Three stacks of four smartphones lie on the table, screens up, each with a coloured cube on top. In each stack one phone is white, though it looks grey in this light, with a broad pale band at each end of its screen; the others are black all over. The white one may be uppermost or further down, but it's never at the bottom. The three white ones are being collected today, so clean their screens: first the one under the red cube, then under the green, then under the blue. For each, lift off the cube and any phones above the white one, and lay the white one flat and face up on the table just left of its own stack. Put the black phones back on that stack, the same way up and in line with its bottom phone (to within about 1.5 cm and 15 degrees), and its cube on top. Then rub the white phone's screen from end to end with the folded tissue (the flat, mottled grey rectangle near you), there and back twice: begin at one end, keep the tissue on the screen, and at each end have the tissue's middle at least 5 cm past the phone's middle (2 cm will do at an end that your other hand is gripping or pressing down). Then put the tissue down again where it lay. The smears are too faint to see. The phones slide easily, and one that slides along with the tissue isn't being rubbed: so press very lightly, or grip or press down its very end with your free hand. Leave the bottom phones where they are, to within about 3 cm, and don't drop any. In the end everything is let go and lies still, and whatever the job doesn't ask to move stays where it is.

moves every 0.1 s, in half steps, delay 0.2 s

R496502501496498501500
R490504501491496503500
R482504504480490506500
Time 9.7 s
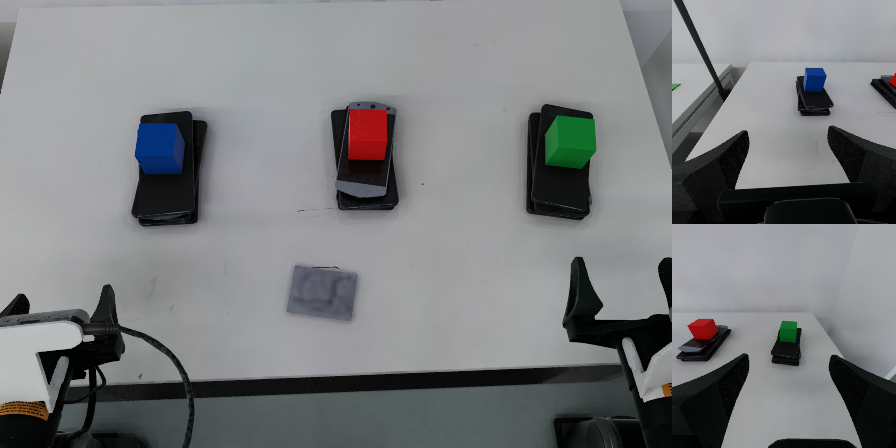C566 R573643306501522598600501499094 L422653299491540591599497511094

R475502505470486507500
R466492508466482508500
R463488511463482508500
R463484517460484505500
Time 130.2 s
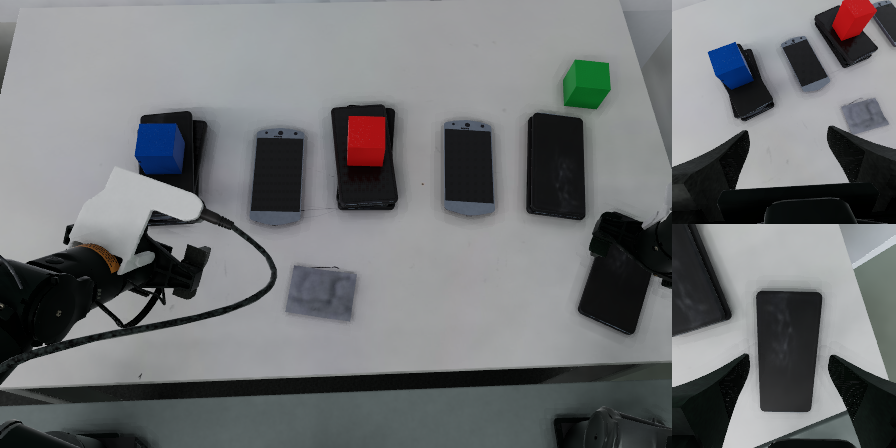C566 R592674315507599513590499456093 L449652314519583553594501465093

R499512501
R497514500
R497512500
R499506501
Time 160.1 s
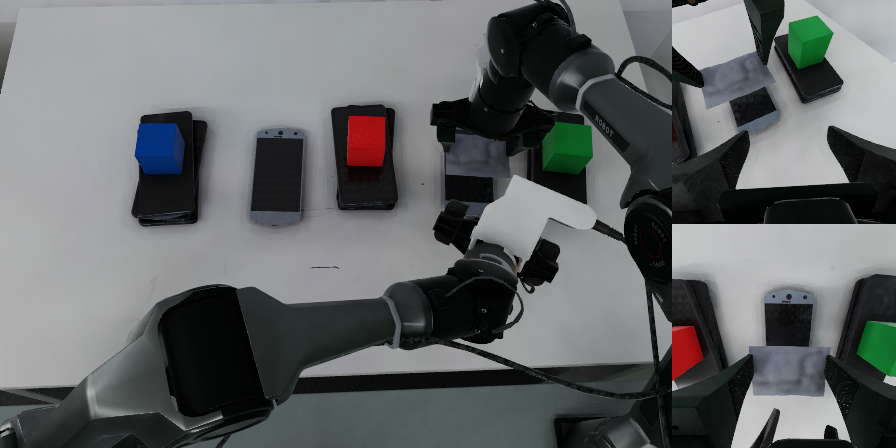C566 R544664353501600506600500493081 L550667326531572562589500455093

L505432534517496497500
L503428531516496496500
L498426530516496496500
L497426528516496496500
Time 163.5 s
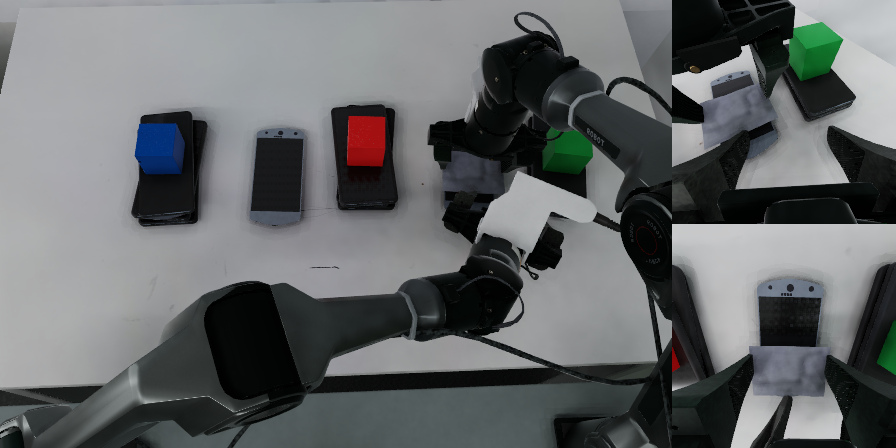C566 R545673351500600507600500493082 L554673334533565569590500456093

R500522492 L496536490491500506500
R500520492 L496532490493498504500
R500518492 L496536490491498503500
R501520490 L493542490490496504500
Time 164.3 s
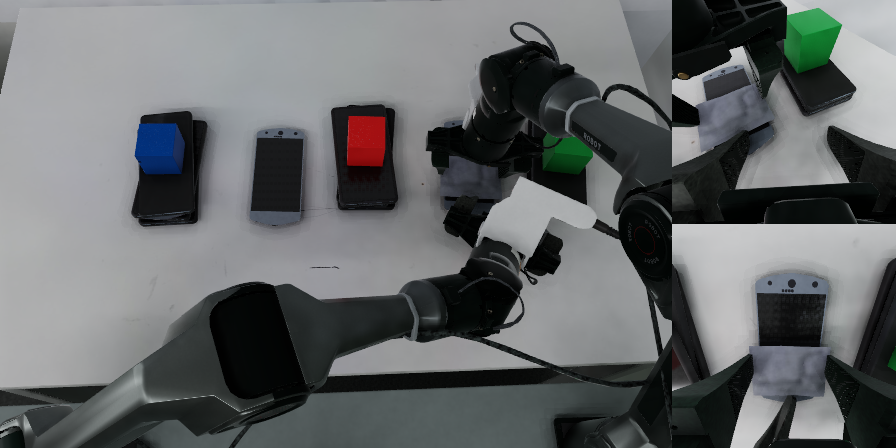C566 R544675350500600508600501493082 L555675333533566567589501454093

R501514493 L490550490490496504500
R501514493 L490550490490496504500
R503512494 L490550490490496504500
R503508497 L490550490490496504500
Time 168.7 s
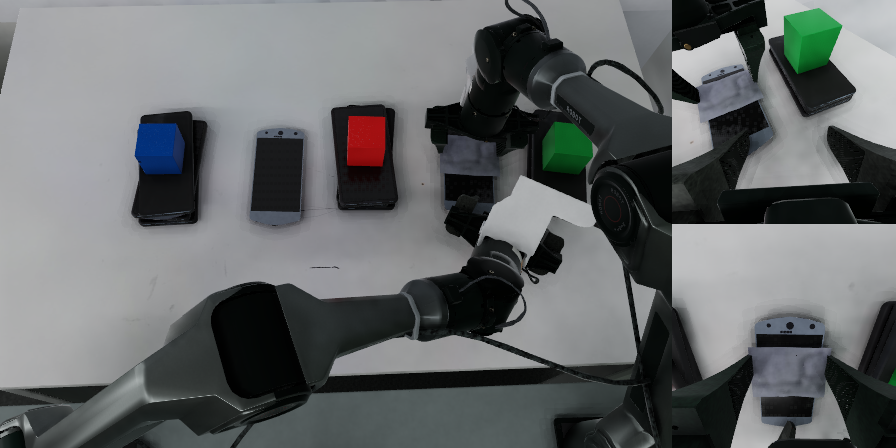C566 R545677359501600506600499493082 L555675333533566567589501455093

R496492467 L489548489491498506500
R495492472 L489548489491498506500
R496490473 L489546489491498506500
R496490476 L489548489491498506500
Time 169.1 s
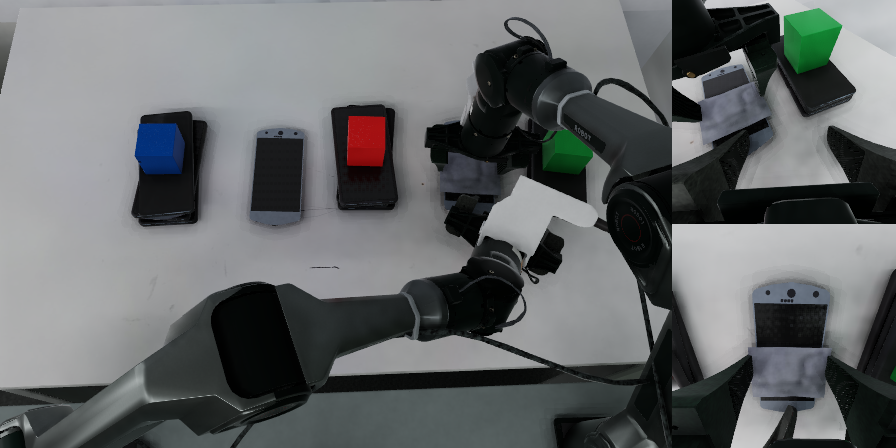C566 R545677352501600506600499493082 L555675333533566567589501455093

R497490480 L489546489491498506500
R497490480 L489546489491498506500
R497490480 L489548489491498506500
R496492479 L489548489491498506500
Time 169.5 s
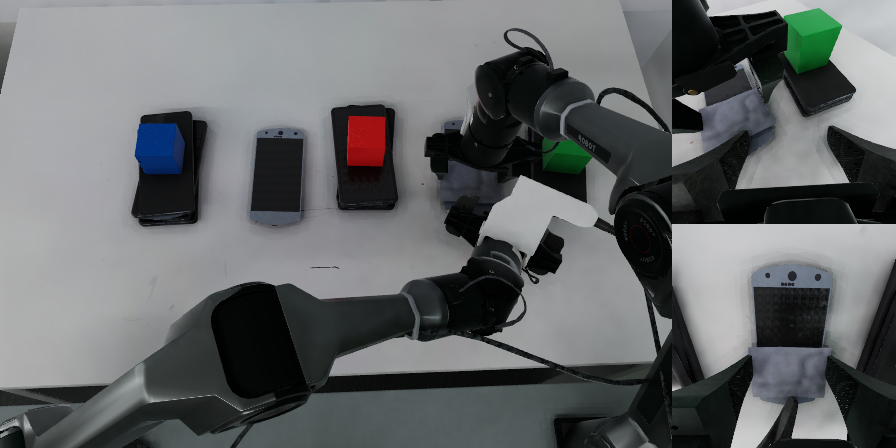C566 R544677349501600506600499493082 L555675333533566567589501455093

R497492480 L489546489491498506500
R497492480 L489546489491498506500
R497494480 L489548489491498506500
R497494480494502500500 L489548489491498506500
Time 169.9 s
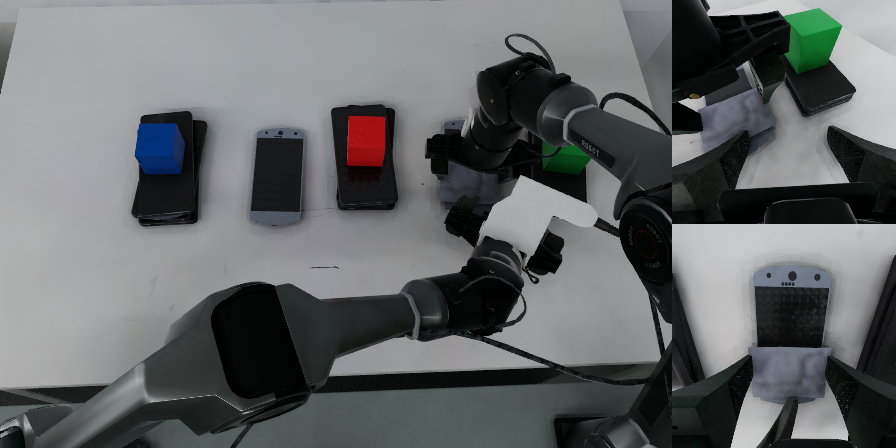C566 R544677349501600509600500494082 L555675333533566567589501455093

R497494480494502500500 L489548489491498506500
R497498480494502500500 L489546489491498506500
R500500500500500500500 L489546489491498506500
L489546489491498506500
L489546489491498506500
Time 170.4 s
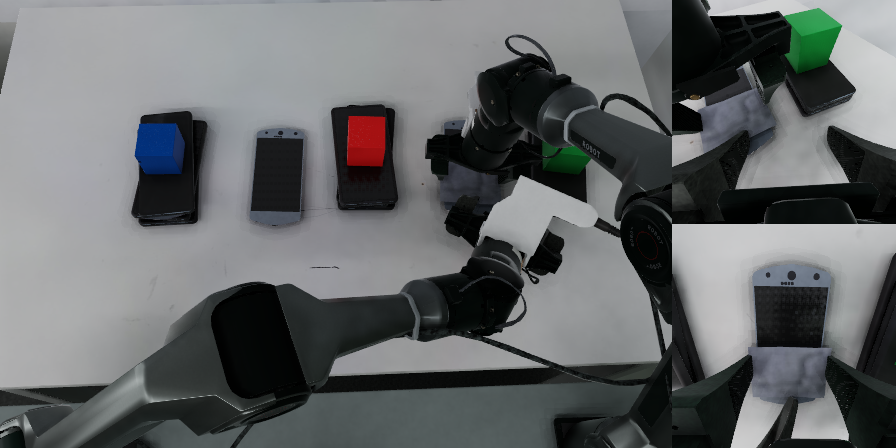C566 R544677349501600510600500493082 L555675333533566567589501455093

L489548489491498506500
L489546489491498506500
L489546489491498506500
L489548489491498506500
L489546489491498506500
L489546489491498506500
L489546489491498506500
L489548489491498506500
L489548489491498506500
R500498503497502500500 L489548489491498506500
R499502507493502501500 L489546489491498506500
R501500524494502500500 L489546489491498506500
R504498538 L489548489491498506500
R504496555 L489548489491498506500
R505494568 L489546489491496506500
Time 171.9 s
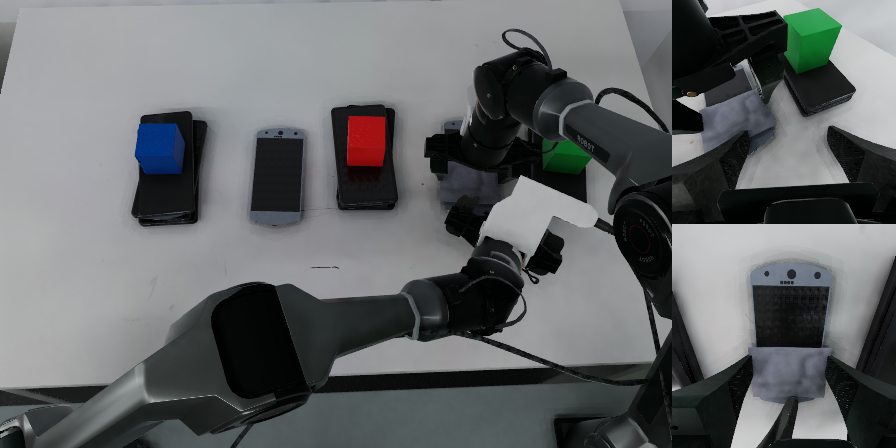C566 R544677349502600505600498493081 L555675333533566567589501455093

R509494575506500503500 L489546489491496506500
R511490576506500503500 L489546489491498506500
R511490576507500501500 L489546489491498506500
R511490576507500501500 L489548489491498506500
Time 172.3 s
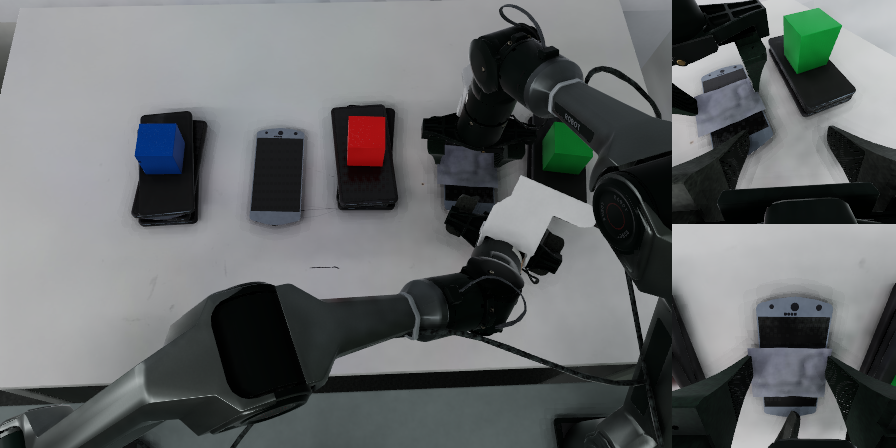C566 R544677356502600503600498492081 L555675333533566567589501455093

R509486572507500501500 L489546489491498506500
R511484571507500501500 L489546489491496506500
R511484559508500503500 L489546489491496506500
R511486551508500503500 L489546489491498506500
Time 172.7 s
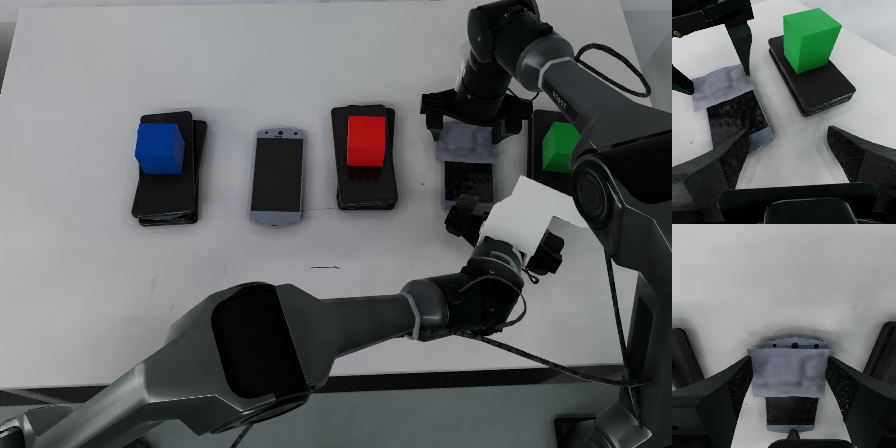C566 R544677366502600502600498493081 L555675333533566567589501455093

R510486538510500501500 L489546489491496506500
R508486528510500501500 L489546489490496504500
R507488516510502501500 L489546489490496504500
R506490506510500501500 L489546489490496504500
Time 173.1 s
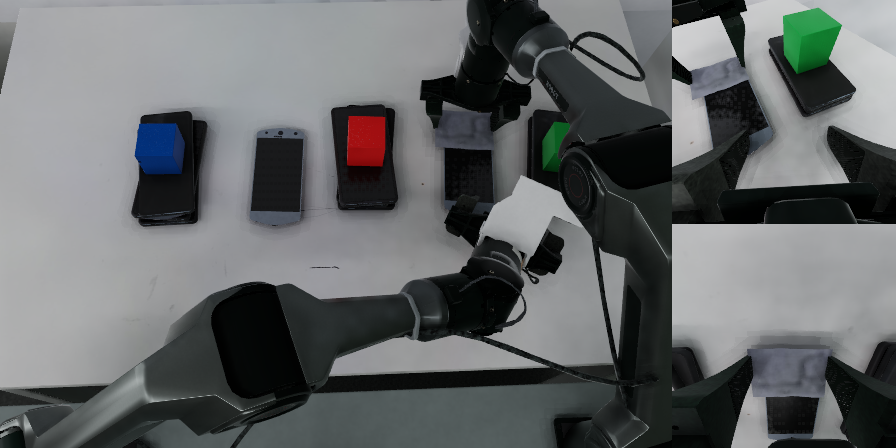C566 R544677371502600501600499493081 L555675333533566567589501454093

R504492490510502501500 L489546489491496506500
R503496475510502501500 L489546489491496506500
R502496462507502501500 L489546489490496504500
R499498456506500500500 L489546489490496504500
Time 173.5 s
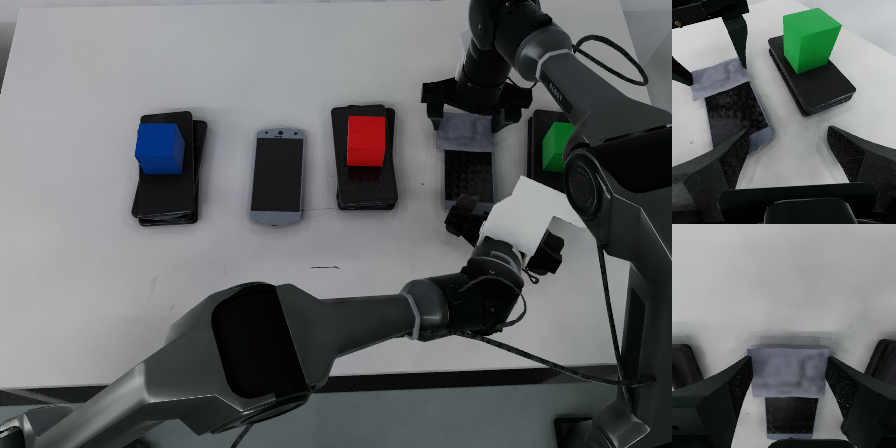C566 R544677369501600503600499493081 L555675333533566567589501454093

R497498452 L489546489491496506500
R498498449 L489546489491496506500
R499500450 L489546489490496504500
R499500456 L489546489490496504500
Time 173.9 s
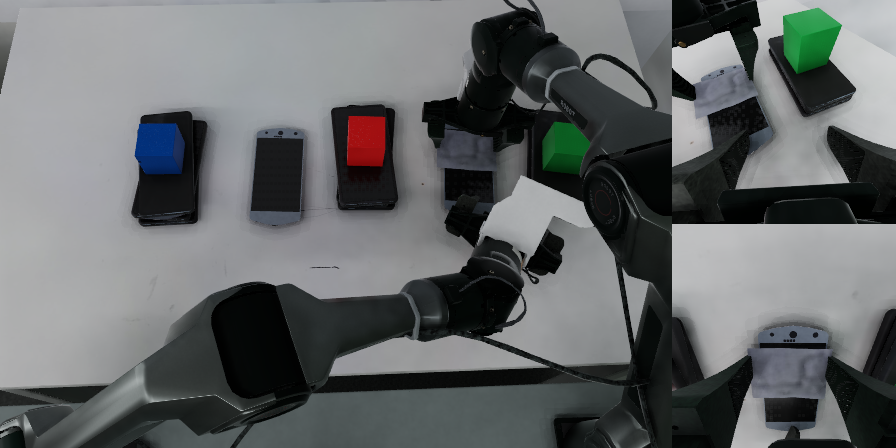C566 R544677361501600505600499492082 L555675333533566567589501454093

R502498467 L489546489490496504500
R502498476 L489546489491496506500
R503498480 L489546489491496506500
R503498483 L489546489490496504500
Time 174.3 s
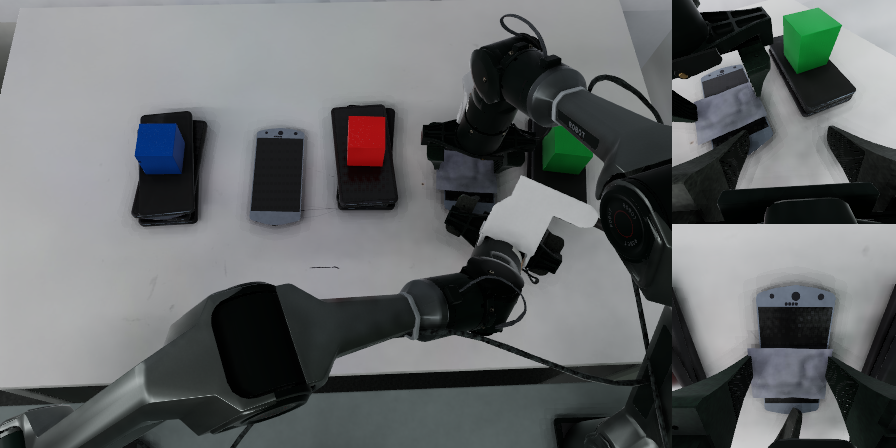C566 R543677353501600505600500492082 L555675333533566567589501454093

R503500486 L489546489490496504500
R503500492 L489546489490496504500
R503500492 L489546489491496506500
R503500486 L489546489491496506500
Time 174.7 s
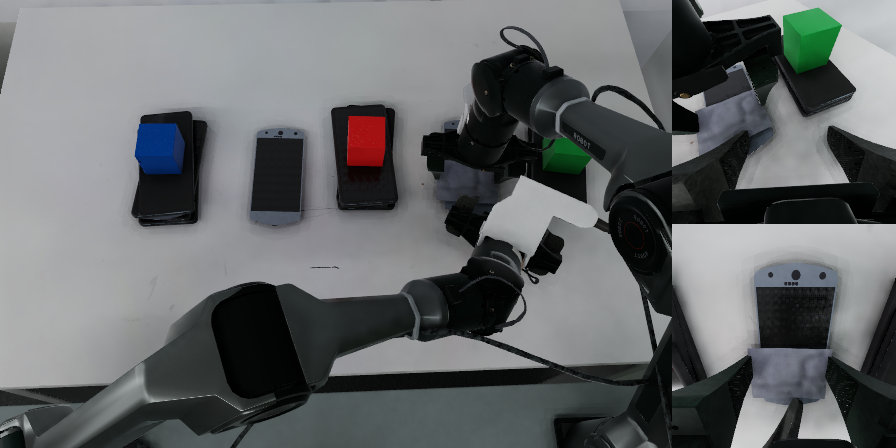C566 R543677349501600505600500492082 L555675333533566567589501454093

R503502486 L489546489490496504500
R503502486 L489546489490496504500
R503504486 L489546489490496504500
R503504486 L489546489491496506500
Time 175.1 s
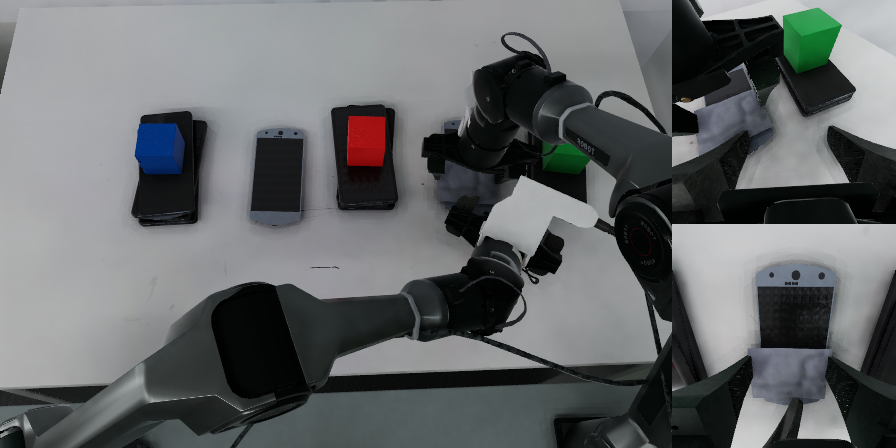C566 R543677349500600508600500492082 L555675333533566567589501454093

R503504486 L489546489491496506500
R504504487 L489546489490496504500
R504504487 L489546489490496504500
R500500500500500500500 L489546489490496504500
L489546489491496506500
L489546489491496506500
L489546489490496504500
L489546489490496504500
L489546489490496504500
L489546489491496506500
L489546489491496506500
L489546489490496504500
L489546489490496504500
L489546489490496504500
L489546489491496506500
R504490504 L490516493496496501500
R507480510497500500500 L492486497500496500500
R508474514 L493474499
R506448520 L472448486501494501500
R504422530 L452422474501494501500
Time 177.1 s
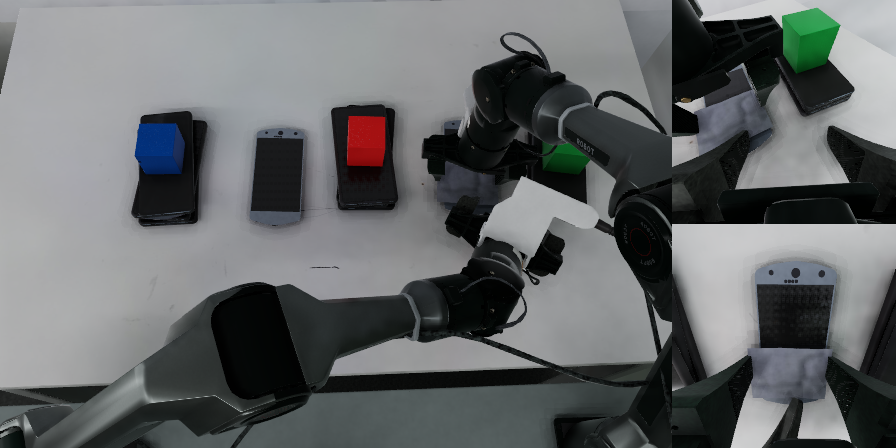C566 R543677349501600506600499492082 L555675332534567567589501454093

R505432531507498501500 L427424483501488504500
R505450528508498503500 L421430494500486506500
R504468524510500504500 L417444501500486508500
R503474523510500504500 L411460512499484510500
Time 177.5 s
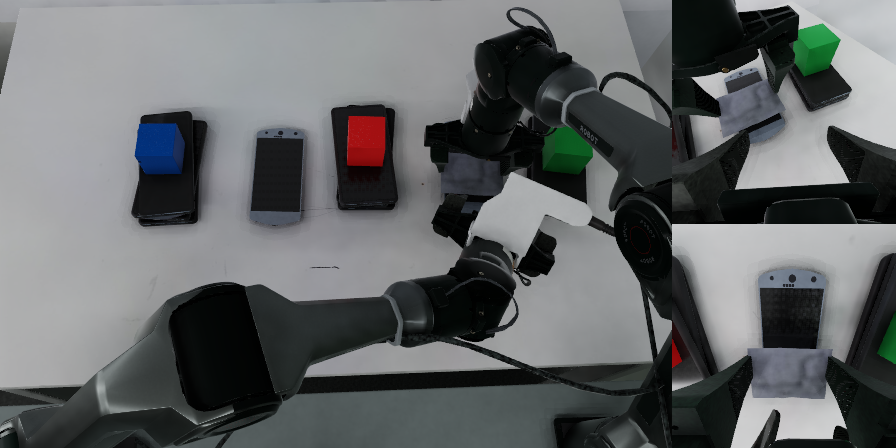C566 R544671349502600502600498493082 L548667330531568567590502457093

R501476524511500503500 L407468519499484513500
R503476525511500503500 L402474526497484514500
R501478521510500504500 L402478526497484514500
R501486516507500501500 L402482526496484516500
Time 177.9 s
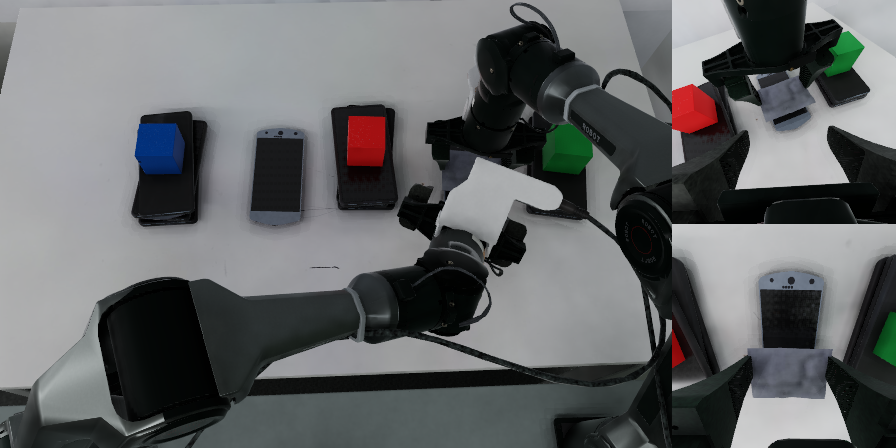C566 R544670350502600503600498493082 L535661330523570568593505463093

R500492508 L404486525496484516500
R499498504 L432490517497490511500
L429494514496490513500
L422496515494488514500
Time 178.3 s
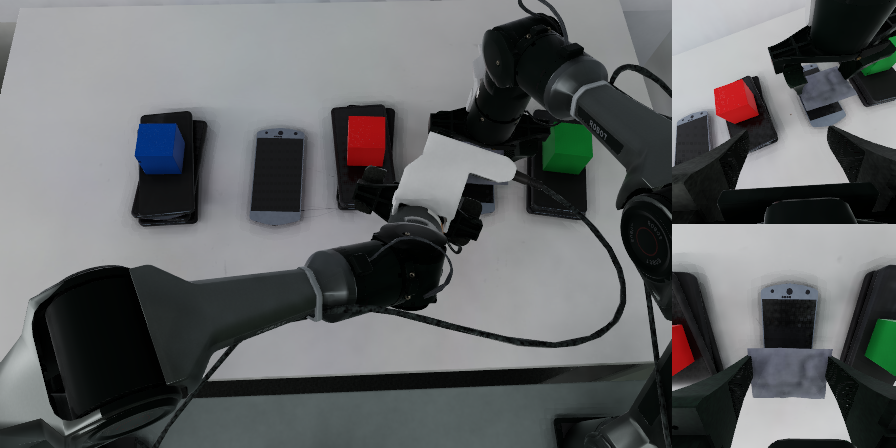C566 R544668352501600505600499493082 L521657335514573567595510470093

L409498516493486516500
L431500512496488513500
L429502511493488513500
L421504511491488514500
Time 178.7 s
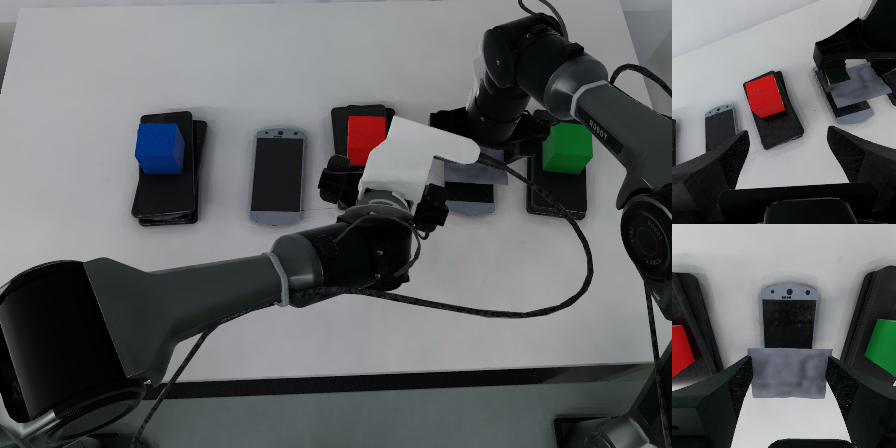C566 R544668352501600505600499493082 L510656337507575566596513475093

L408504509489486517500
L429506508491488514500
L428506504490488513500
L421508502487488513500
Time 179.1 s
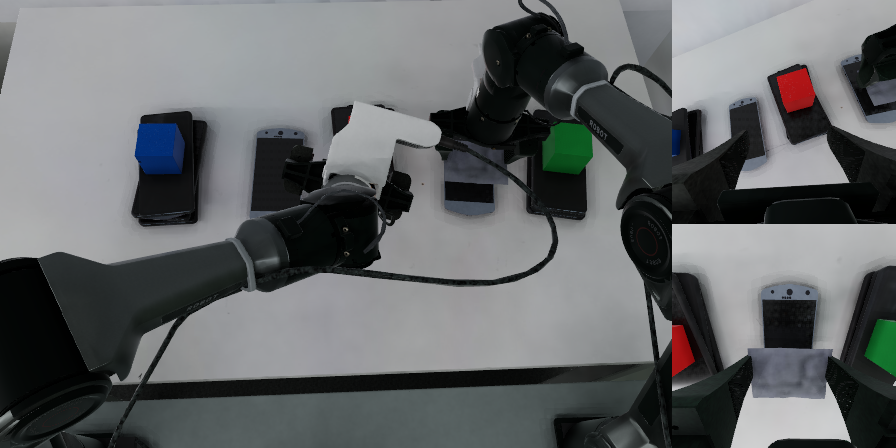C566 R544668352501600505600499493081 L498655339499577563597517481093

L408510501486488514500
L429512502487490513500
R489500491 L429514500487490513500
R477500483 L422514495484488513500
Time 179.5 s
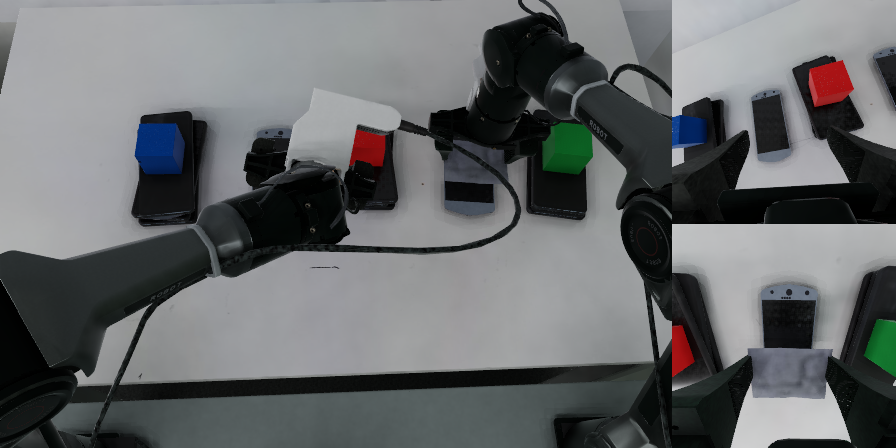C566 R544668352501600505600499492081 L488654340494580560597519485093

R470502476 L410516494482486513500
R479504479 L431514495484490510500
R469504469499502501500 L431516492482490510500
R455504457 L425518490477488508500
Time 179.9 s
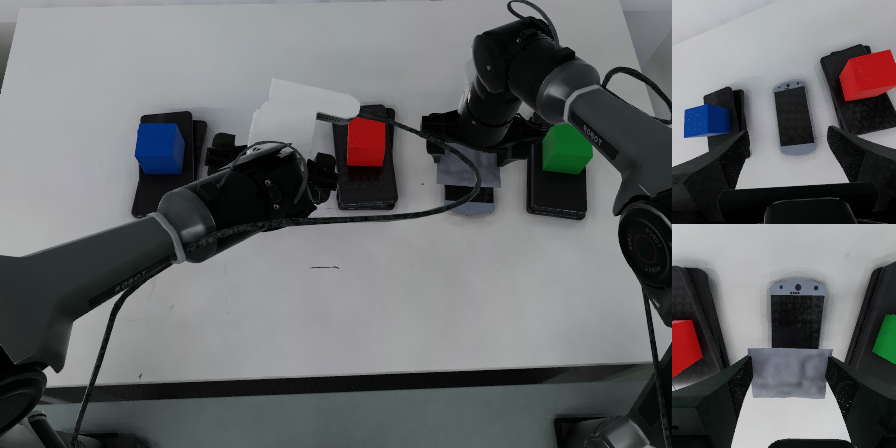C566 R542667350501600506600499493081 L477654341487583555597522490093

R444504446499504501500 L412518485474486508500
R456506459 L434518487479490507500
R455506457 L435518488476492504500
R451506453 L429518488473492501500
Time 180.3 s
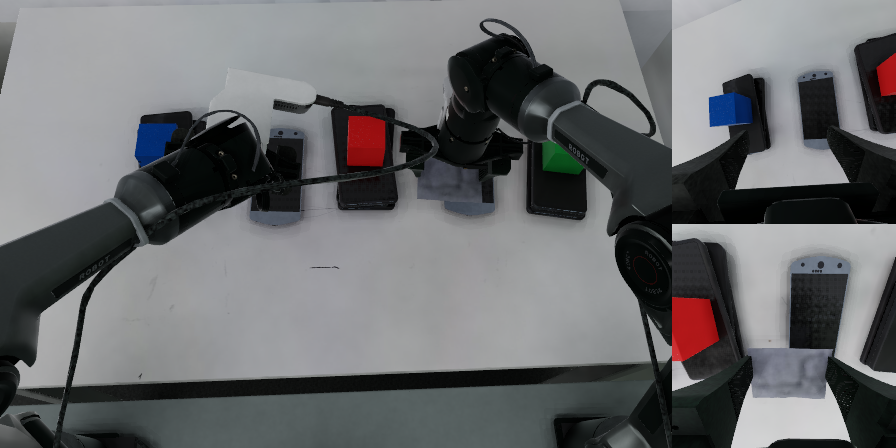C566 R535667345501600506600500492081 L465653341482586547597523495093

R441506443497504500500 L418518488469490497500
R458508457 L442516490476492498500
R458508457 L455512500476496493500
R454508450499504499500 L462504515477498486500
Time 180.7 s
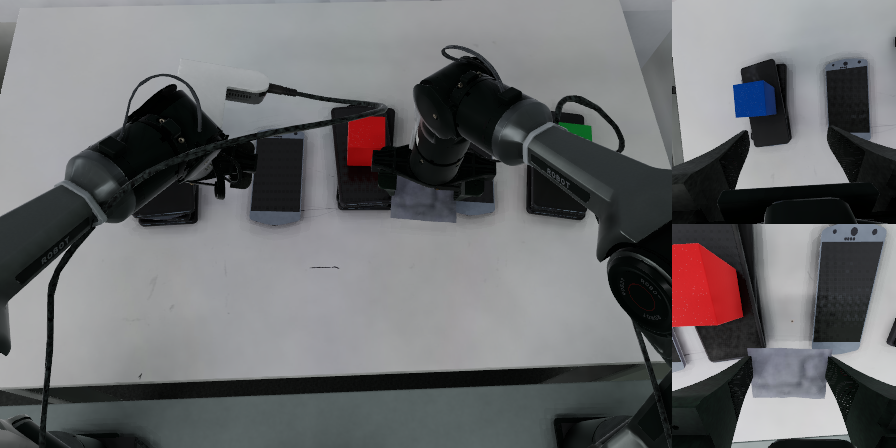C566 R526667338501600507600500491081 L453653340479591536597523498093

R441508440 L455500525476498479500
R459508456 L469508517479500484500
R461508457 L481510532485504482500
R456508453497504497500 L490506552489510477500
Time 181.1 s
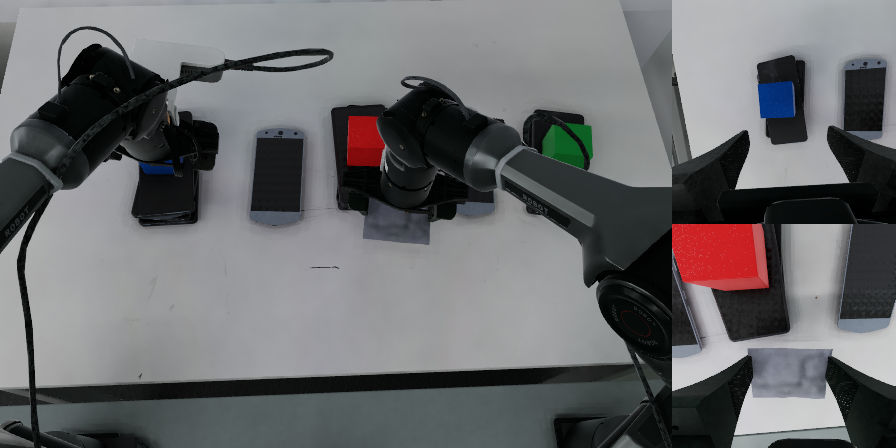C566 R516667330500600507599500489081 L442650342485595526599516500093

R444508443 L488498571490512470500
R459506456 L497504551492508477500
R459510459497504497500 L507512524492506486500
R456514453496504496500 L517518506493502490500
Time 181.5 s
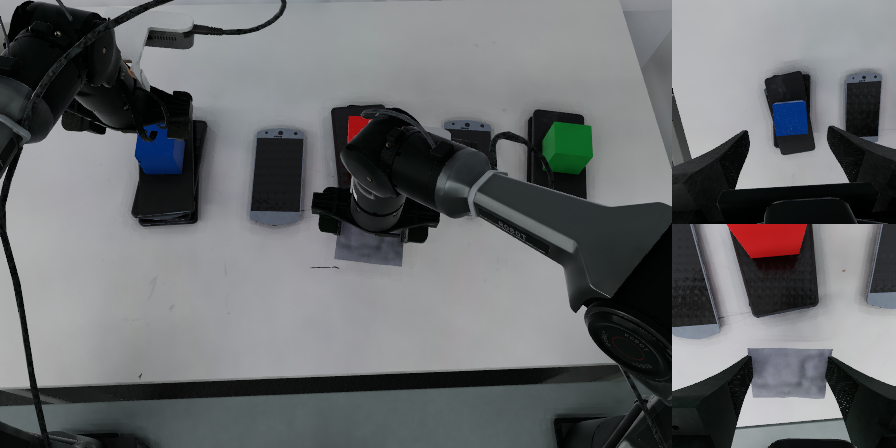C566 R508667324500600508599501488081 L438648350493597524600508496093

R449518446496504496500 L520518503494502491500
R464516457496502496500 L518518504494500491500
R478530469494502494500 L518518504494500491500
R486540477494504494500 L514514503496500493500
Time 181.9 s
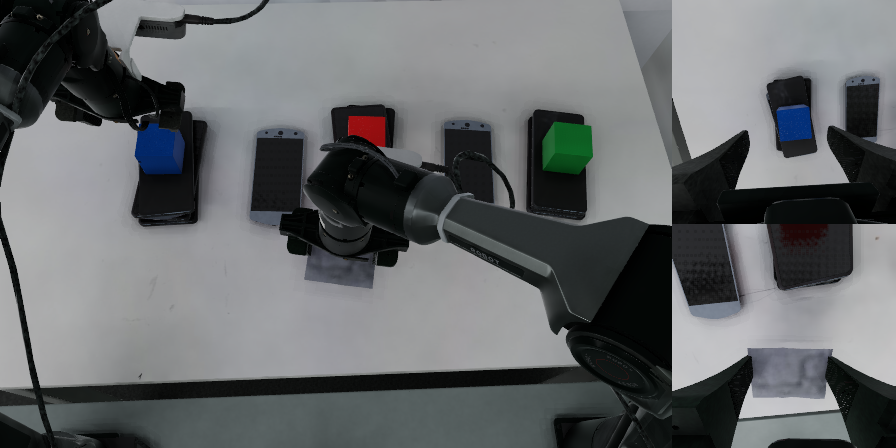C566 R499667317499600508599502486081 L436648352497597522600505494093

R487544479496504496500 L510508501
R489540480 L504502501
R490536482
R494534483
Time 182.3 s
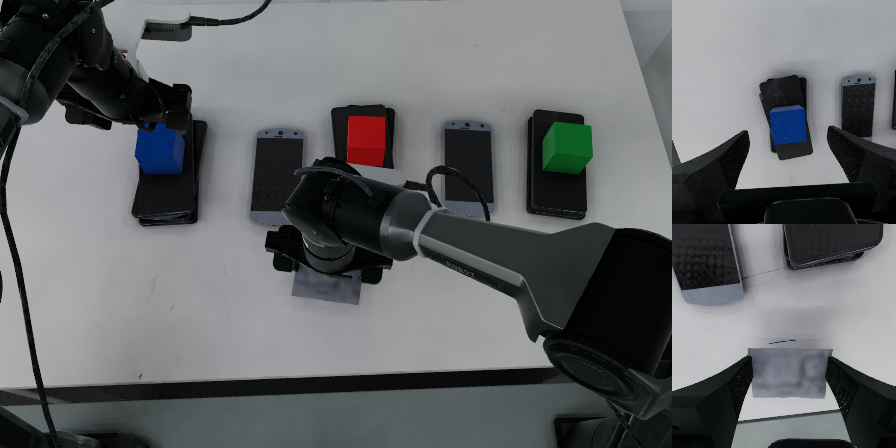C566 R495671312500600507599501485081 L438650352500598520600501494093

R497532486
R500528489497502494500
R504528490497502494500
R506528492
